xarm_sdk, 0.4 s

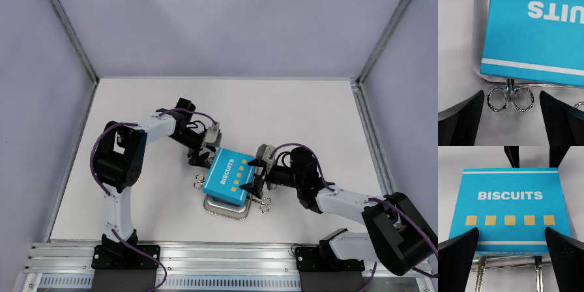R 235 -61 118, 33 91 -27, 94 -34 0, 83. L 331 56 59, -17 -77 -61, -98 22 -1, 67. Camera -180 18 965, 52 1 -85, 1 -100 -1
right.set_servo_cartesian([235.3, -61.1, 118.4, 179.4, -74.5, 70.8])
right.set_gripper_position(839)
left.set_servo_cartesian([330.8, 56.0, 58.7, -179.2, -52.4, -103.1])
left.set_gripper_position(675)

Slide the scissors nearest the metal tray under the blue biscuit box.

right.set_servo_cartesian([232.3, -65.1, 107.7, 182.9, -72.9, 66.9])
right.set_gripper_position(850)
left.set_servo_cartesian([328.5, 55.5, 49.9, -181.8, -51.8, -101.1])
left.set_gripper_position(454)
